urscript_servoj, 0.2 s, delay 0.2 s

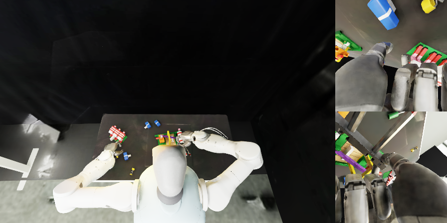R joints 114 -51 -45 110 -73 -2 -3, 385 -91 151, -22 39 -89, -94 -33 9, 11, tips -33 -86 198, -30 -103 198, -18 -76 102, 2 -77 94, 20 -85 82. L joints 92 -91 -36 110 -85 -14 -21, 381 372 81, 18 -29 -94, 86 52 0, 30, tips -47 80 196, -46 118 196, -20 77 100, 0 79 94, 18 86 83. Camera -91 25 1366, 54 -2 -84, -2 -100 1
servoj([1.9825, -0.8889, -0.7917, 1.9248, -1.2707, -0.0277, -0.0473]) # right
rq_move(226) # right
set_thumb([-0.033, -0.086, 0.198]) # right
set_index([-0.030, -0.103, 0.198]) # right
set_middle([-0.018, -0.076, 0.102]) # right
set_ring([0.002, -0.077, 0.094]) # right
set_little([0.020, -0.085, 0.082]) # right
servoj([1.6026, -1.5840, -0.6326, 1.9173, -1.4897, -0.2381, -0.3594]) # left
rq_move(173) # left
set_thumb([-0.047, 0.080, 0.196]) # left
set_index([-0.046, 0.118, 0.196]) # left
set_middle([-0.020, 0.077, 0.100]) # left
set_ring([0.000, 0.079, 0.094]) # left
set_little([0.018, 0.086, 0.083]) # left

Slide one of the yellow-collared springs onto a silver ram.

servoj([1.7848, -0.7752, -0.6005, 1.9343, -0.8958, -0.2344, -0.1190]) # right
rq_move(255) # right
set_ring([0.002, -0.078, 0.094]) # right
servoj([1.5359, -1.6180, -0.7054, 1.8878, -1.4951, -0.3666, -0.3868]) # left
rq_move(167) # left
set_middle([-0.021, 0.077, 0.100]) # left
